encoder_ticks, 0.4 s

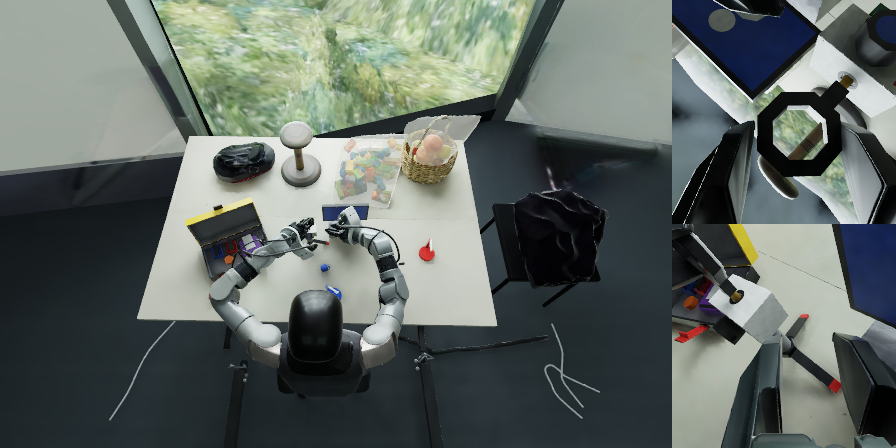R joints -63 -29 23 32 51 49 31, 412 -11 125, 45 78 -43, 68 -62 -40, 27. L joints -72 61 -59 -4 36 -5 -39, 405 62 172, 73 -42 -54, -9 72 -69, 44. Camera -144 -41 1193, 47 1 -88, 1 -100 0
1329,1723,2311,2407,2630,2609,2400,27,1229,2737,1381,2001,2459,1993,1603,44

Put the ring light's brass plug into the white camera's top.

1329,1723,2311,2407,2630,2609,2400,27,1245,2731,1370,2001,2484,2002,1623,0
